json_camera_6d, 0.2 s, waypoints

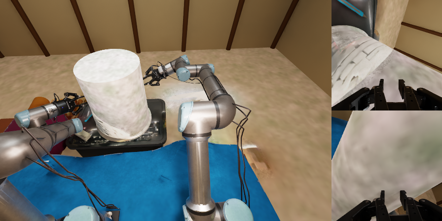R -145 -198 1069, -88 37 28, -38 -93 3, 36. L -498 -65 952, 49 -35 80, -23 -93 -27, 36. Camera 945, -2 -68 -73
{"right": {"position": [-0.145, -0.198, 1.069], "rotation": [-0.272, 0.080, -0.959, -0.378, -0.925, 0.030], "gripper": 0.036}, "left": {"position": [-0.498, -0.065, 0.952], "rotation": [-0.840, 0.051, 0.541, -0.232, -0.934, -0.273], "gripper": 0.036}}

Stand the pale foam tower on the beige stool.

{"right": {"position": [-0.147, -0.214, 1.046], "rotation": [-0.265, 0.084, -0.960, -0.381, -0.924, 0.024], "gripper": 0.036}, "left": {"position": [-0.489, -0.084, 0.935], "rotation": [-0.835, 0.045, 0.548, -0.230, -0.934, -0.273], "gripper": 0.036}}
